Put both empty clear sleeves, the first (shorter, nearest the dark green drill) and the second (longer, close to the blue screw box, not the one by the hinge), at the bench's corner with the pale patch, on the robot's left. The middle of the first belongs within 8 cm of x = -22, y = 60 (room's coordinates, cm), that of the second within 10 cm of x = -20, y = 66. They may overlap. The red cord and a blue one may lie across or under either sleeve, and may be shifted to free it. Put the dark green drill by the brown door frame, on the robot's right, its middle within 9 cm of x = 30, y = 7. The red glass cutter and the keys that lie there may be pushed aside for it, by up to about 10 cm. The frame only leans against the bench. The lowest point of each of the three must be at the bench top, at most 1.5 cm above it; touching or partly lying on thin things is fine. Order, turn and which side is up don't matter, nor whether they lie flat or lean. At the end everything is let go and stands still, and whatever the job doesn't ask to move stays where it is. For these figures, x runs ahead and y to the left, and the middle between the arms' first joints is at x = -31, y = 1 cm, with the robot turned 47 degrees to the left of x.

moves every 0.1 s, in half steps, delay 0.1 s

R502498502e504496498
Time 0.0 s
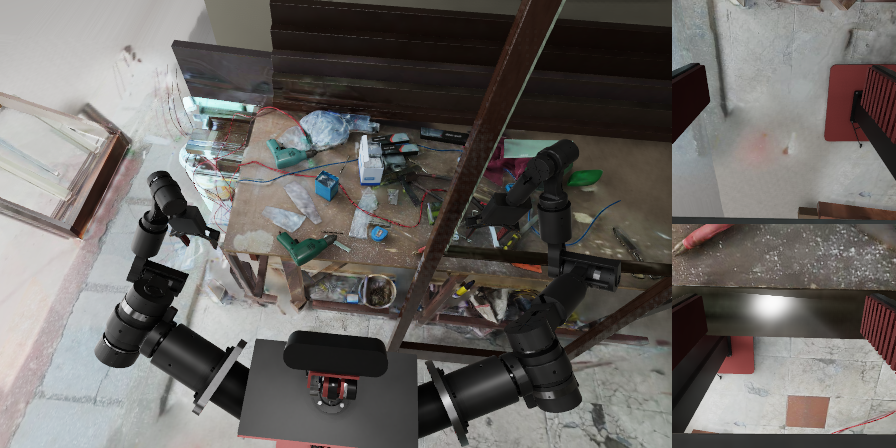C561 R621755384499600502600501494088e659723346 L396780384501600499599499490085e367753349

R510496499502496498500e517484493
R514490501504490498500e535468485
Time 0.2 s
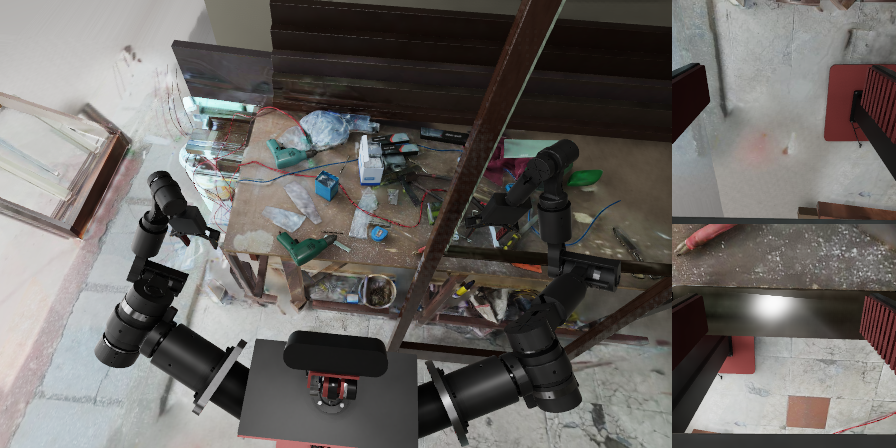C561 R620755384498600502600502494087e660722346 L396780384501600499599499490085e367753349

R518484498506486496500e548450480
R518480494506484496500e558434473
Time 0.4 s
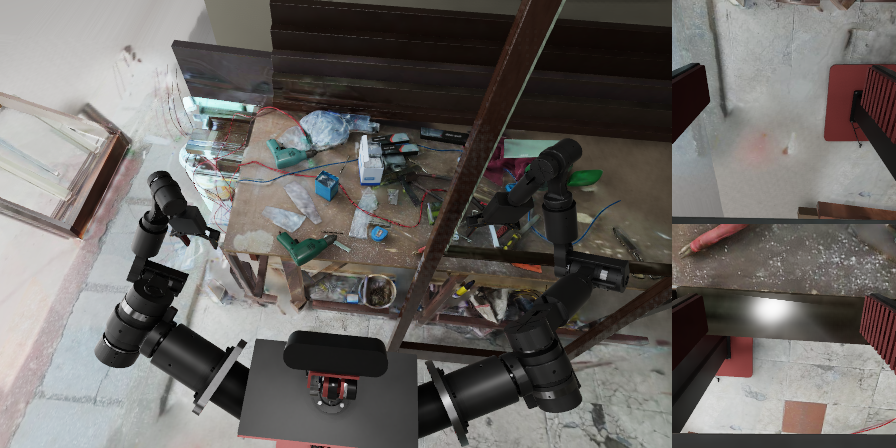C561 R621753385498600505600502499087e664718344 L396780384501600499599499490085e367753349

R513478487503480494500e562418469
R506476475499478494500e559402465
